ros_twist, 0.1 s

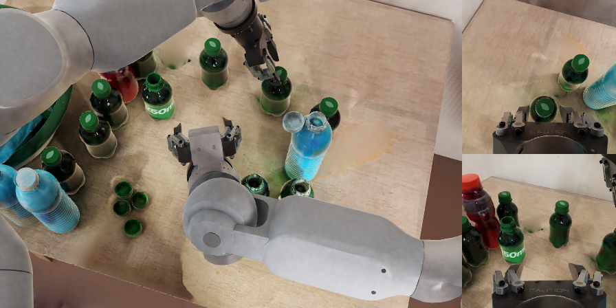R 544 114 106, 76 16 -63, 21 -98 0, 74. L 640 -10 136, 5 -40 -91, -99 -11 0, 49. Camera 119 37 977, 39 3 -92, 6 -100 0

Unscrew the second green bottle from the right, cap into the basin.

right_twist: {linear: {x: 0.000, y: 0.000, z: 0.000}, angular: {x: 0.00, y: 0.00, z: 0.00}}
right_gripper: {position: 0.074}
left_twist: {linear: {x: -0.003, y: -0.023, z: -0.021}, angular: {x: -0.03, y: 0.02, z: 0.00}}
left_gripper: {position: 0.050}
